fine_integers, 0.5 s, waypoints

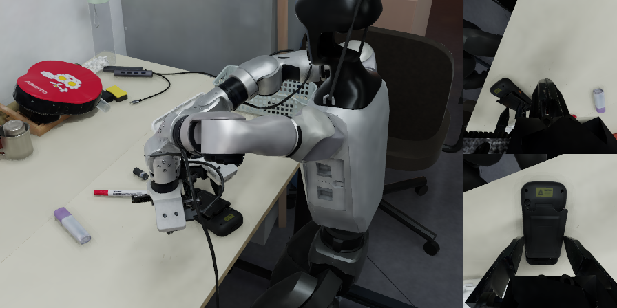R 234 106 39, -20 7 -98, 30 95 1, 60. L 226 257 80, 0 -1 -100, 78 62 0, 0. Camera -245 934 828, 37 -73 -58, -89 -45 0
23361,10627,3939,-4398,-28952,-604,6004,22631,25720,8014,13617,28300,-82,0

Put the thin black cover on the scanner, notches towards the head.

23877,10256,3251,-4556,-29591,-349,4904,22620,25719,8023,13620,28298,-88,0
